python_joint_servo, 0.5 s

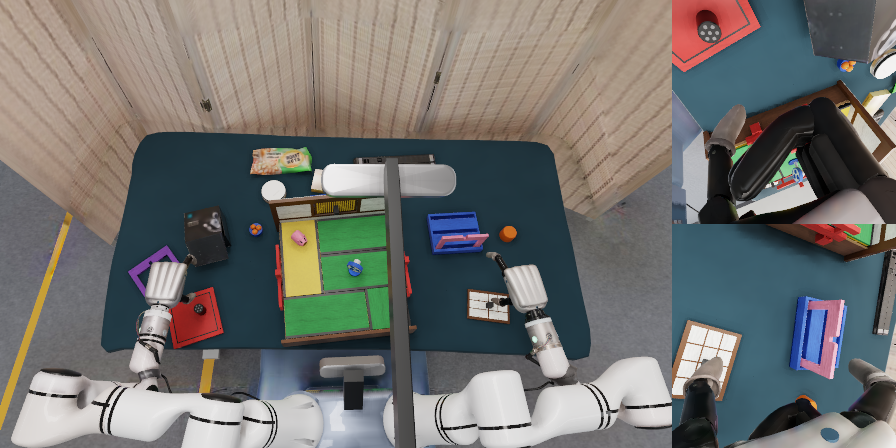R joints 5 -66 1 -90 -95 86 -6, 314 -376 182, 47 27 -84, 84 15 52, 103, tips 13 67 146, 6 162 148, -8 77 94, -25 82 77, -43 75 77. L joints -13 -58 1 -104 81 78 19, 332 385 180, 28 -49 -82, 94 -6 35, 71, tips 25 82 133, 44 142 145, 34 76 79, 51 74 70, 61 80 51. Camera 15 45 1238, 40 -2 -92, -3 -100 1
right.servo_j([0.094, -1.153, 0.009, -1.574, -1.654, 1.510, -0.099])
right.gripper.move(0.103)
right.move_thumb(0.013, 0.067, 0.146)
right.move_index(0.006, 0.162, 0.148)
right.move_middle(-0.008, 0.077, 0.094)
right.move_ring(-0.025, 0.082, 0.077)
right.move_little(-0.043, 0.075, 0.077)
left.servo_j([-0.219, -1.012, 0.017, -1.817, 1.408, 1.369, 0.323])
left.gripper.move(0.071)
left.move_thumb(0.025, 0.082, 0.133)
left.move_index(0.044, 0.142, 0.145)
left.move_middle(0.034, 0.076, 0.079)
left.move_ring(0.051, 0.074, 0.070)
left.move_little(0.061, 0.080, 0.051)

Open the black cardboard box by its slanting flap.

left.servo_j([-0.470, -0.930, 0.009, -2.112, 0.967, 1.224, 1.031])
left.gripper.move(0.070)
